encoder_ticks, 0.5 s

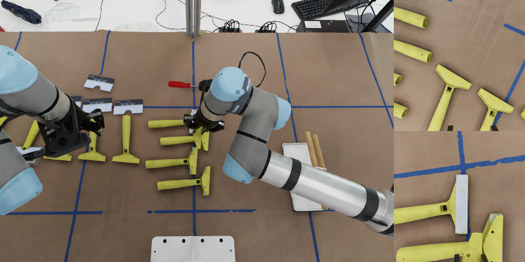R joints 32 -46 85 -77 114 77, 464 -18 80, 2 21 -98, -11 -97 -21, 27. L joints -43 -108 -123 -79 -119 97, 403 294 202, 0 0 -100, -41 91 0, 44. Camera 188 6 779, 36 -2 -93, -2 -100 2
2417,1527,3012,1174,3344,2925,27,1563,822,652,1145,695,3147,44

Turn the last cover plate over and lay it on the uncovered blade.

2398,1547,3003,1119,3289,2932,0,1562,822,652,1145,695,3147,44
